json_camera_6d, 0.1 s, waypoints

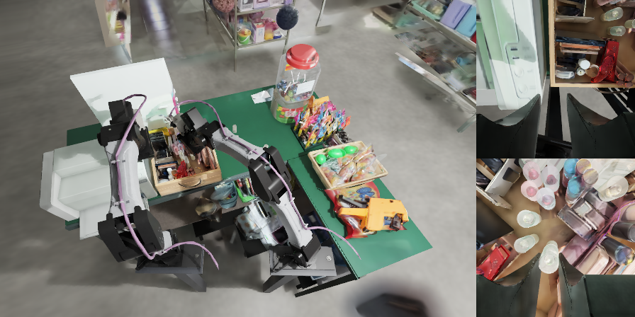R -190 -36 1006, -54 9 84, 59 -67 45, 18. L -313 -5 835, -16 7 98, 95 -25 17, 27. Camera 937, 2 -54 -84
{"right": {"position": [-0.190, -0.036, 1.006], "rotation": [-0.604, -0.735, -0.309, 0.587, -0.672, 0.451], "gripper": 0.018}, "left": {"position": [-0.313, -0.005, 0.835], "rotation": [-0.255, -0.967, 0.025, 0.954, -0.247, 0.172], "gripper": 0.027}}

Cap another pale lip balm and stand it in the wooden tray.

{"right": {"position": [-0.195, -0.026, 1.035], "rotation": [-0.615, -0.733, -0.291, 0.587, -0.672, 0.451], "gripper": 0.000}, "left": {"position": [-0.313, -0.006, 0.835], "rotation": [-0.252, -0.967, 0.021, 0.954, -0.245, 0.175], "gripper": 0.027}}
